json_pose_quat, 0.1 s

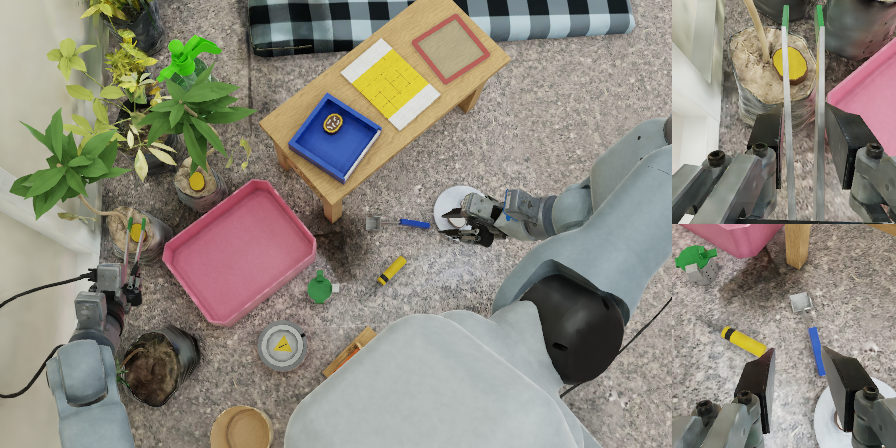R 203 -353 190, 52 37 -77, 58 -82 -1, 32. L 539 159 185, 55 -45 -71, -67 -74 -6, 24. Camera 96 18 1436, 19 -16 -97, -65 -76 0
{"right": {"position": [0.203, -0.353, 0.190], "rotation": [0.105, -0.897, -0.283, -0.323], "gripper": 0.032}, "left": {"position": [0.539, 0.159, 0.185], "rotation": [0.113, 0.857, -0.345, 0.364], "gripper": 0.024}}

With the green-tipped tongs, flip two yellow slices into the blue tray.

{"right": {"position": [0.203, -0.352, 0.190]}, "left": {"position": [0.540, 0.164, 0.177], "rotation": [0.116, 0.869, -0.322, 0.358], "gripper": 0.021}}
